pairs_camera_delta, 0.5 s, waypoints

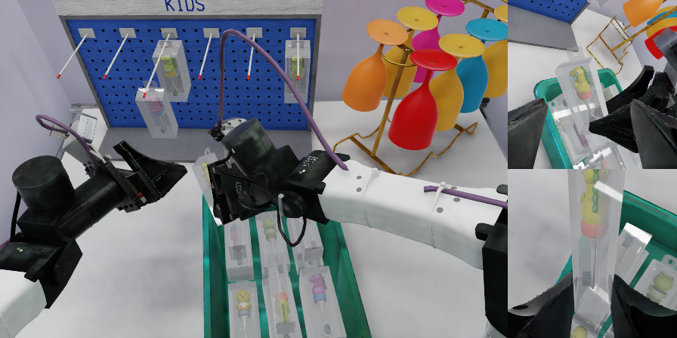R -47 65 719, -53 4 85, 81 -29 52, 29. L -147 6 672, 56 -56 61, 64 -19 -75, 83. Camera 751, -4 -65 -76

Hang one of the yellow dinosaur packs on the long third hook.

R: position x=-16 y=-27 z=-17 rotation rx=+6.7 ry=-9.0 rz=+1.7 grip=-13 | L: position x=+18 y=+3 z=+8 rotation rx=-6.5 ry=+6.2 rz=+0.4 grip=-1
